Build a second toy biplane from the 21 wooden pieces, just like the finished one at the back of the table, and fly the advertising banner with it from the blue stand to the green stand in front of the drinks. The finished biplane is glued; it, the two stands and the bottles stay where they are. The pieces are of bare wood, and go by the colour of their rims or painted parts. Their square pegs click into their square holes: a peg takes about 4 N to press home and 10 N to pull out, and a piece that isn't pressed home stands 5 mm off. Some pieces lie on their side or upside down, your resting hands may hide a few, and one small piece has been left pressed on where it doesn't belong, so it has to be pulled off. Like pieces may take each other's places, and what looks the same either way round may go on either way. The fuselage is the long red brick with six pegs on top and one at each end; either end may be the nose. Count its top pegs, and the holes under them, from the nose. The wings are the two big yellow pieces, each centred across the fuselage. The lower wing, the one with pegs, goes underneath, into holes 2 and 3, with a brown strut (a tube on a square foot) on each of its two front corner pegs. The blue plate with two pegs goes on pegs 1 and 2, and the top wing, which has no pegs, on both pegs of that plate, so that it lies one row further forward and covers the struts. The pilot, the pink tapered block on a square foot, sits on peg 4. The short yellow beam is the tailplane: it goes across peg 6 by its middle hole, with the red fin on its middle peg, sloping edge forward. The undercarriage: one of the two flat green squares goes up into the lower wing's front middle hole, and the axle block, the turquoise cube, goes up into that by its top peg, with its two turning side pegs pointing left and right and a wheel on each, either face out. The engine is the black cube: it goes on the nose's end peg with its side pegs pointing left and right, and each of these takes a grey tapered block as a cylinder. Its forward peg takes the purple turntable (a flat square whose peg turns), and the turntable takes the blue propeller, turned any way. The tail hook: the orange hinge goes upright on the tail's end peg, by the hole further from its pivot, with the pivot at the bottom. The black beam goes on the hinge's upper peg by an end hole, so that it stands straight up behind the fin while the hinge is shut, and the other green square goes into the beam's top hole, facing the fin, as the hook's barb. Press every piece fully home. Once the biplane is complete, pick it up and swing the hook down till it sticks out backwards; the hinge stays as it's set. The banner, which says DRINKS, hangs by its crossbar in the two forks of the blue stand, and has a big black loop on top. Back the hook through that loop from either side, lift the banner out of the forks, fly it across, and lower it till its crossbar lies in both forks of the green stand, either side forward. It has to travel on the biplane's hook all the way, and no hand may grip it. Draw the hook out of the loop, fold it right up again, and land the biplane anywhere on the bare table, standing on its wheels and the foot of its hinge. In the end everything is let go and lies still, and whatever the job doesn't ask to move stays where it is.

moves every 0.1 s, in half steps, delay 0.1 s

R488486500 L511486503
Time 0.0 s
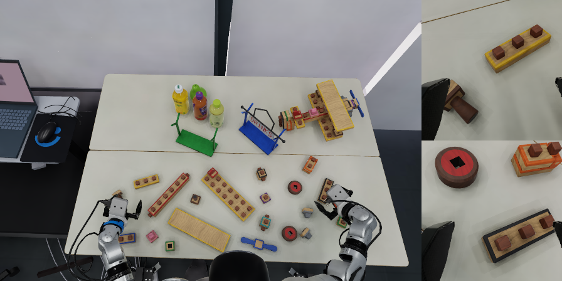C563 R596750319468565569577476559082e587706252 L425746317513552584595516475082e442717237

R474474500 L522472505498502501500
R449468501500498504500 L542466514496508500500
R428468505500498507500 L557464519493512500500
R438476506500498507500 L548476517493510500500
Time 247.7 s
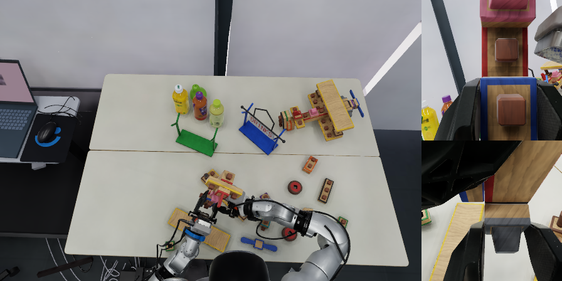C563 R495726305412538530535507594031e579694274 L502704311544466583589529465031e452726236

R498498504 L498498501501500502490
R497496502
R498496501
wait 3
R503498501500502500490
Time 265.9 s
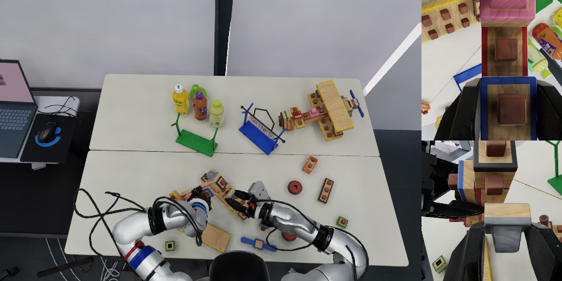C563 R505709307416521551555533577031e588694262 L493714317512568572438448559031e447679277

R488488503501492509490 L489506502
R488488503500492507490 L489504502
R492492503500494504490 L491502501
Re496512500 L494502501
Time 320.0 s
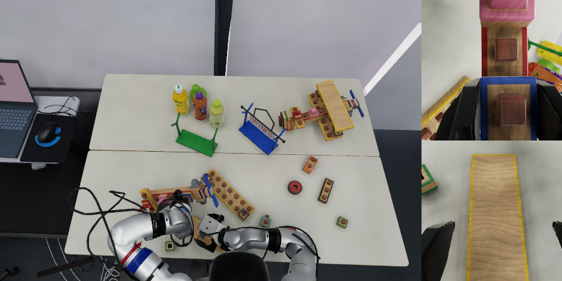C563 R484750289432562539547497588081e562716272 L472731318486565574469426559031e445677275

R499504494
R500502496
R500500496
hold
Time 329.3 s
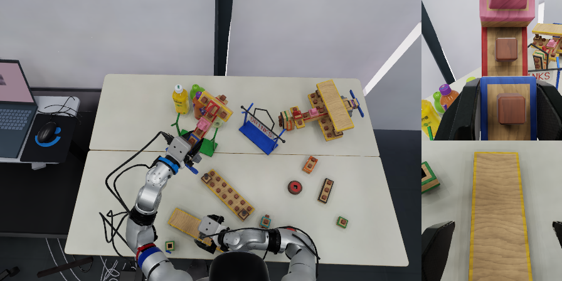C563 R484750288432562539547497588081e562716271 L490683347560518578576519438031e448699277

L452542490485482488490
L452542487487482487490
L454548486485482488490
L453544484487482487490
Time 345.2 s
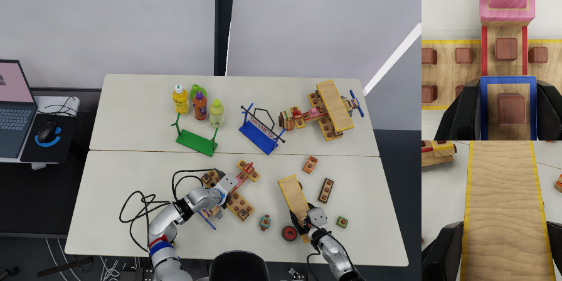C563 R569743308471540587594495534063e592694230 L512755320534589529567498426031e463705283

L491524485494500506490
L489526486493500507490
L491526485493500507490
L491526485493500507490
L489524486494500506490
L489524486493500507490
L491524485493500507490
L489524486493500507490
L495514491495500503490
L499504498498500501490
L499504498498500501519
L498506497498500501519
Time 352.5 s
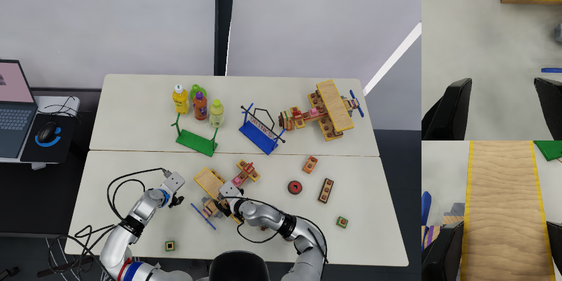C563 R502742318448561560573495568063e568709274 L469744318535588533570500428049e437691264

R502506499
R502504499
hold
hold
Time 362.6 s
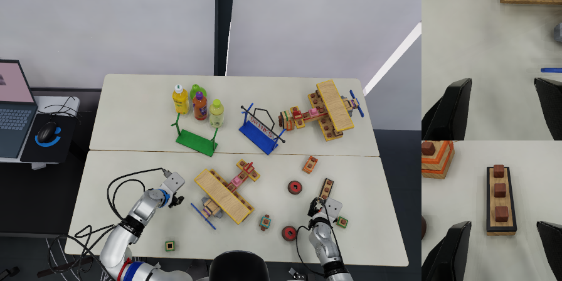C563 R600753317544547576587497451055e586711235 L469744318535588533570500428049e437691264

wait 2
R505512509
R511524517
R514532519
R514532515
R510528513
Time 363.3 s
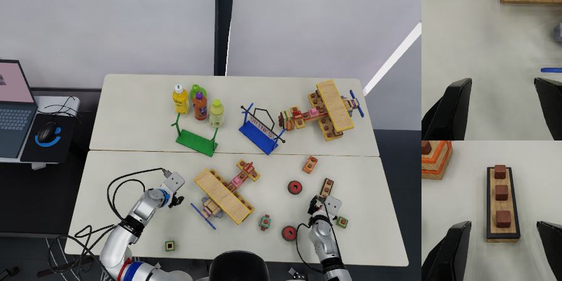C563 R601756320544546577587497451055e585712238 L469744318535588533570500428049e437691264

R507518507
R504516507
R503514508
R504516510
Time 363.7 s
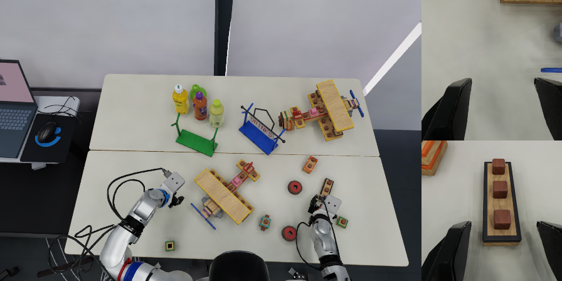C563 R603759321545547576587497451055e584714240 L469744318535588533570500428049e437691264

R504516510
R505516511
R503512508
R501508502498500501462
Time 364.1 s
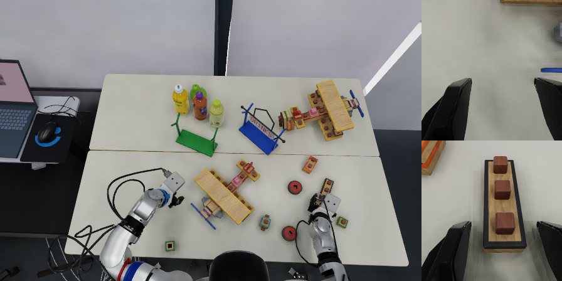C563 R603761323545547576587497451055e583715242 L469744318535588533570500428049e437691264

R498504501498500501462
R497502502500500500476
R497502502500500500486
R497502502500500500486
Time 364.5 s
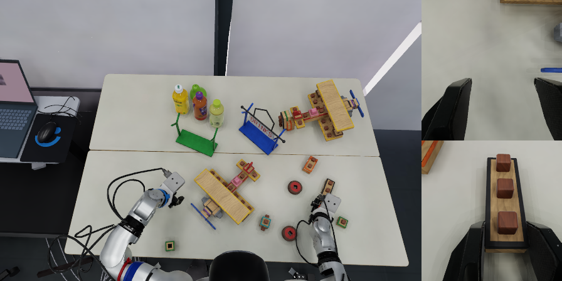C563 R604762323545547576587496451031e582715243 L469744318535588533570500428049e437691264

R497502502499500503486
hold
hold
hold
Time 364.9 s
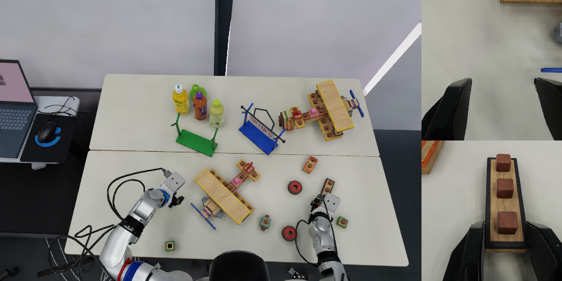C563 R604762323545547576587496451031e582715243 L469744318535588533570500428049e437691264

hold
R492482498 L497498492503500501505
R484464493 L497494483504500502505
R472450493505494504490 L514478492511502495500
R467444497511490507490 L531462504518506487500
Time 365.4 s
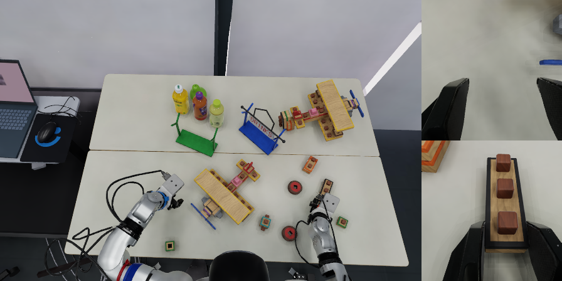C563 R601759322544548576588496452031e583714241 L468744316534588533570500428053e436690262

R469456500512488509490 L546448521523508481500
R473464502510490508490 L552438531529508478500
R483474503508494505490 L545446531525506480500
R485474502508494505490 L547442530526506477500
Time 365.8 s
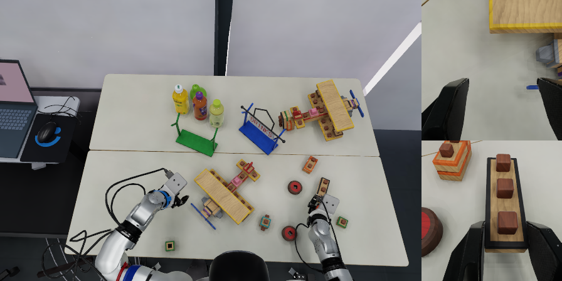C563 R596753321537547580590502457031e585711237 L475736319543579543567503426053e435689261

R484476501508492505490 L546438528526506477500
R487476501508494505490 L541444524522506479500
R484476501509492506490 L538438524524506478500
R483474499509492506490 L538428524527504476500
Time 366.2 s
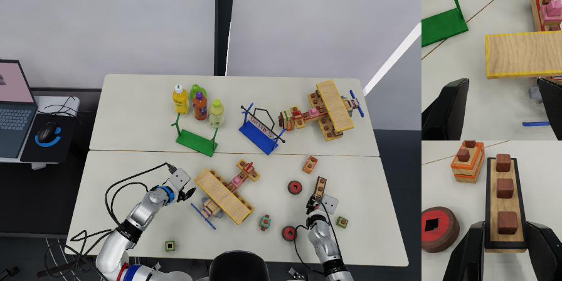C563 R593751321533546583592505461031e586710236 L481728323553569550565505425053e435690261

R487476501509494504490 L533434519526504477500
R483474503510494505490 L531432516526504477500
R479474501511492507490 L528424515527504476500
R481478500509492506490 L525432513524502478500
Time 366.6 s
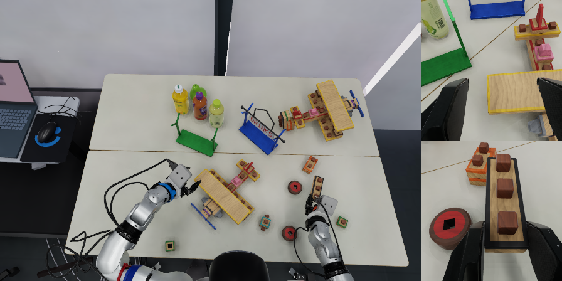C563 R589748321526544586593510466031e587709234 L487716328562552558564508424053e435690261

R481474500509492506490 L519428512526502477500
R478472502509490506490 L515420509526502474500
R481474500509492506490 L512428509524500478500
R477472500510492505490 L508424505526500477500e501514497
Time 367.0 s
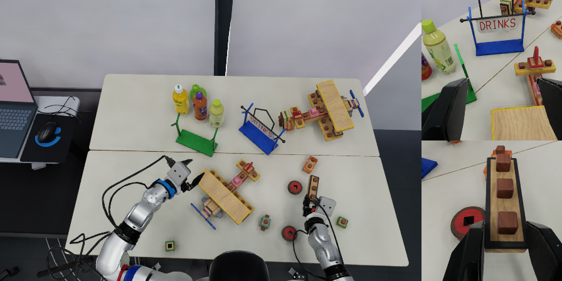C563 R584745320519542589595515472031e587708232 L490704330568535564565511425053e435691260

R474472500511490507490 L504418502527500476500e500516496
R477474500511490507490 L501426502525500480500
R474472500510490508490 L493420497528498480500
R468468498511488510490 L489418493530496479500
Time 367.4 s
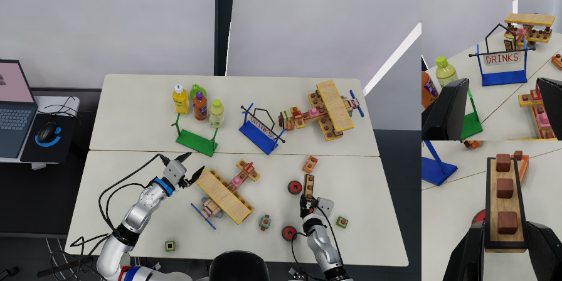C563 R580742320512539591595520478031e587708231 L491692331571518568567514427053e435693260

R471470499510490508490 L489426493527496479500
R467468499512488509490 L482422490529496482500
R458464497514486510490 L474422485531494481500
R461466498512486512490 L474432485528496485500
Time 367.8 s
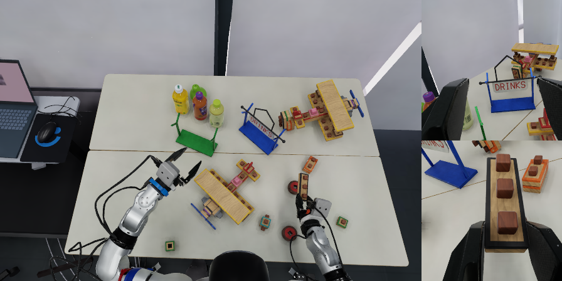C563 R573738319504535594596526486031e587707230 L489680331570499572571517431053e434693257

R450460498516482514490 L469428477530494488500
R439456496517478516490 L462428472532492492500
R445460494516482514490 L467440473529492494500
R440460495514480515490 L475450471527494502500
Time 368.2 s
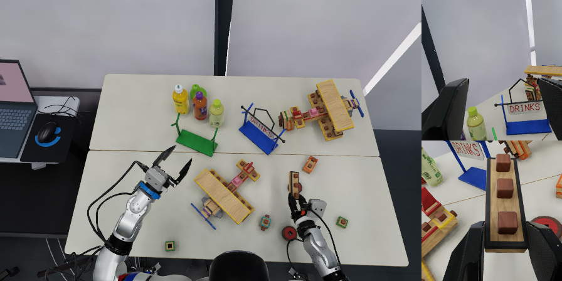C563 R564731319491527596594534500031e587707229 L482670328565483574576522438053e433694253

R435458493516478518490 L478466469523492511500
R435462493515478517490 L480478472518494515500
R434460492516478518490 L490490473514496522500
R429458492516476518490 L496508474507496531500
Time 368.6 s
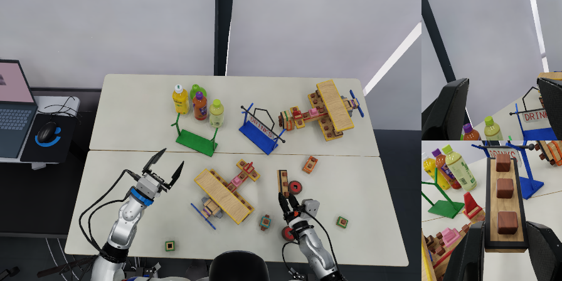C563 R553724318477518596590542514031e586708229 L478665324563478575577533445053e432694249

R438464491515478517490 L499516479503496528500
R439466493514478515490 L504530483497500533500
R438464491515478517490 L508546486490502537500
R434462492515478517490 L508566486484502543500
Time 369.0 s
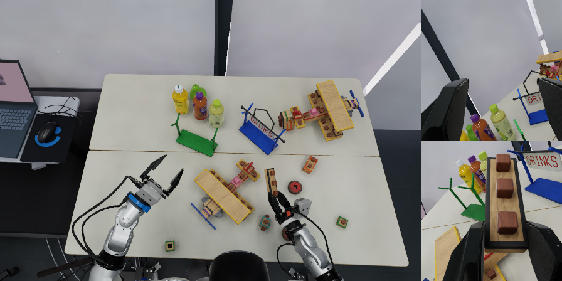C563 R542718316463507593582549529031e585711231 L478669321566490575570546445053e431693245

R437466489514478515490 L508570486481502542500
R443470491513480513490 L507576484479504541500
R446474489513480513490 L504578483476504541500
R449476489510480513490 L500580481473504540500
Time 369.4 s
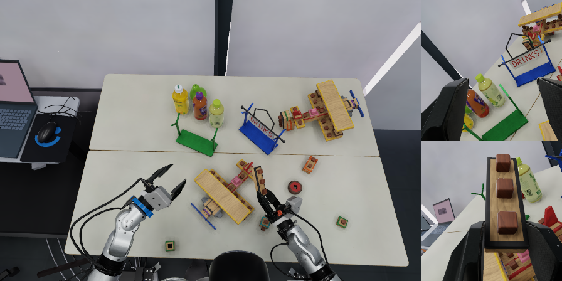C563 R532712315453497588574552541031e583714234 L478681318567512573558554438053e431691242

R452476490510482513490 L497582480472504538500
R455480492509482511490 L494582475471504537500
R457482491509484511490 L490584473470504535500
R460482492511484510490 L488582470468506536500
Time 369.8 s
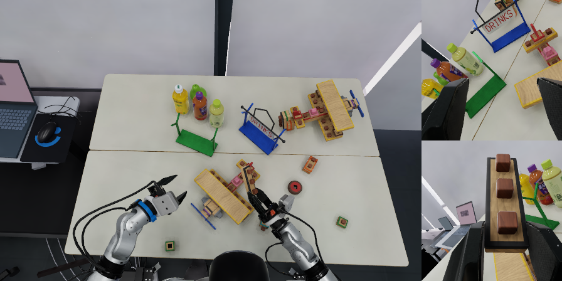C563 R523706314444486581564555554031e581717238 L478697313563541566541554426053e431688240

R460482492509484511490 L484582467467506534500
R463482493509484511490 L480580463467504534500
R463482493509484511490 L476578461466504533500
R463484493509484511490 L473574456466504533500
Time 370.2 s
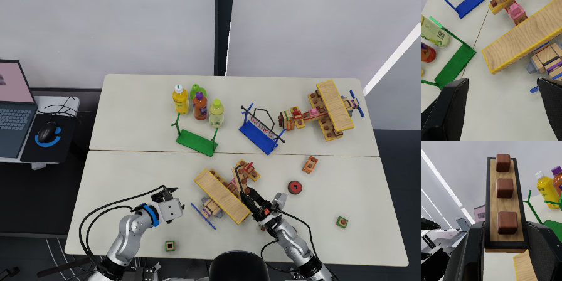C563 R517703313438479576556555562031e579719241 L476709307556562554529546416053e431686239

R463484493509486511490 L472572454465504531500
R465484493509486511490 L468570449465504531500
R467482492509484511490 L467568447465504531500
R470484493511486510490 L466560448467502530500
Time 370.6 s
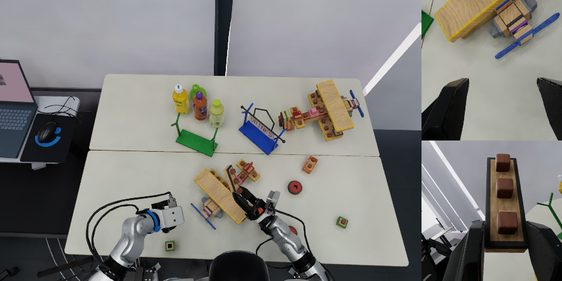C563 R511699311433470568546554570031e575721245 L470723297543583535517531406053e431684239

R472486493508488509490 L469550453471502525500
R477488493507490507490 L472540459475502520500
R485490495505492504490 L481526474484500512500
R487490494503494505490 L484522477486500511500
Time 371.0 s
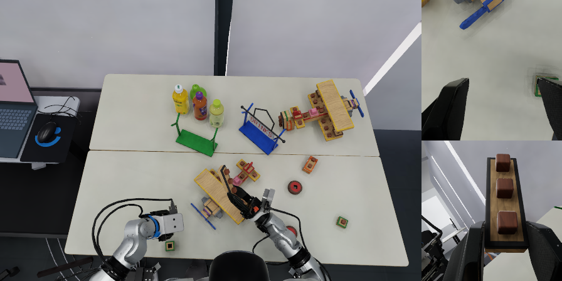C563 R507697310430464562539553575031e573722248 L465730289531592521512518403053e431683238

R488492496504494507490 L484522477486500511500
R487492494504494507490 L484522474486500511500
R488492496503494505490 L486518478489500509500
R490490495505496504490 L488516481490500506500
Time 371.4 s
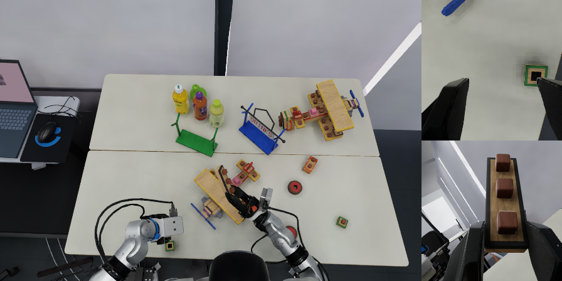C563 R505696310429462559536553577031e572723249 L463732286526595515511513401053e431682239

R490490495505496504490 L488516484490498506500
R490492495503496505490 L487516482490498506500
R490492495503494505490 L488516481488498507500
R492492495502496503490 L491514485491500505500
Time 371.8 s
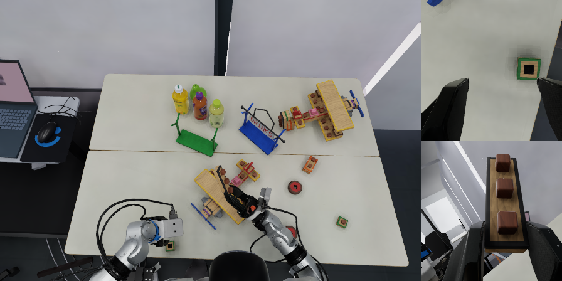C563 R504696310428460557534552578031e571723250 L461734284523597511510509401053e431681239

R495494496 L494510490493498504500
R497494495 L495508491
R497494495 L496506493
R497494495 L499506494
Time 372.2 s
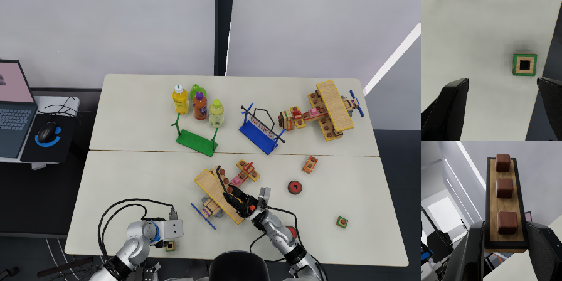C563 R504696310428460557533552579031e571723250 L461735283520597509510508401053e431681239

R497496495 L499506494
R499496498 L497506495
L498504497
hold
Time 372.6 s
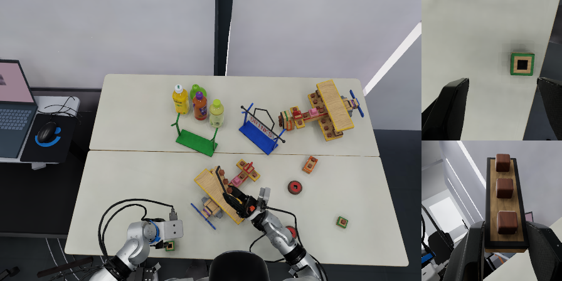C563 R503695309428459556532552579031e571723250 L461735282520598508510506401053e431681239

hold
hold
R485492498506492506490 L489516479490502506500
R472486496512484512490 L480528463482502513500
R473490498509484511490 L481526465484502512500
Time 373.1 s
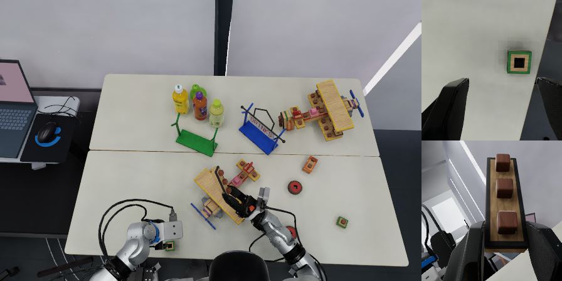C563 R502693309428456553529551581031e570723251 L459737280518598505510503401053e431681239

R473496498511482510490 L491526477493502507500
R472492496513478513490 L497528488
R473492498512480512490 L501526490
R484500501507486507490 L502524496
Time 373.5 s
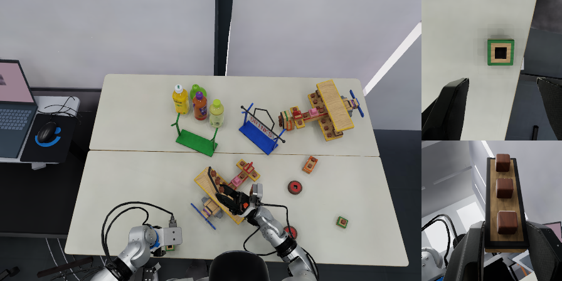C563 R497690307426446540514545588031e565724256 L457741275514599498509497400053e431681238

R490504499503490505490 L502522499
R493502500503492505490 L503522498
R494500499502494503490 L503520498
R496500500502494503490 L504518500
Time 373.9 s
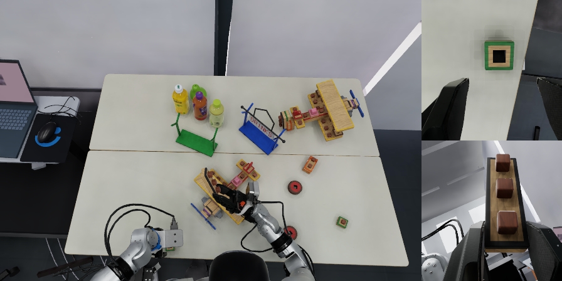C563 R495690307426442534508543590031e562724258 L458745275514599499508497400053e431681239

R496500500502494503490 L504518500
R494500501503494505490 L504516500
L503510498
L503504501e502490511
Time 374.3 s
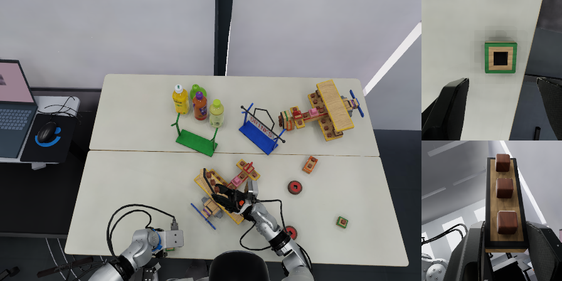C563 R495690306426440531505541591031e561724260 L458748275514599499509498400053e432680240

Le503490508
L503498505
L505496509
L504498502
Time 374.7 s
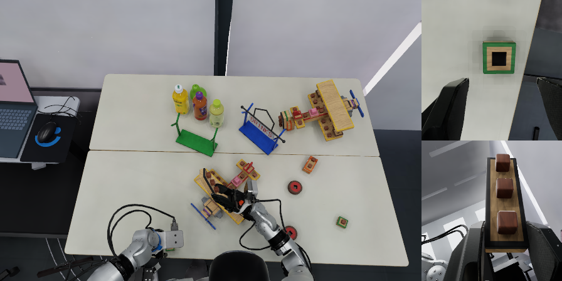C563 R494690306426440530504541591031e561724260 L457749274514599498509497400053e432678241

hold
hold
hold
L503516501
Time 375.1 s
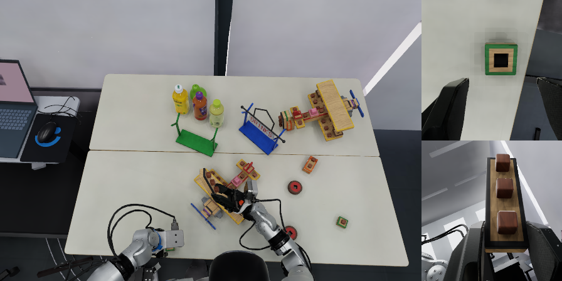C563 R494690306426440530504541591031e561724260 L458748275514599499509498400053e432678242

L504532500
L505540497
L505536497
L504530495
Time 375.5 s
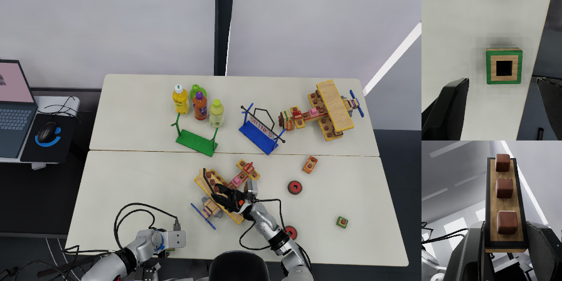C563 R494690306426440530504541591031e561724260 L459753275513599499507498400053e434675248

L502520496
L503516501
L501514502
L503516501
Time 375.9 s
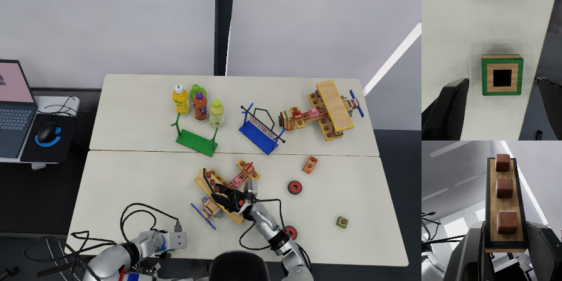C563 R494690306426440530504541591031e561724260 L459757274514599498508497400053e436672254

L503516505
L502516503
L502510503e498512504
L500504504500498500463e494510494
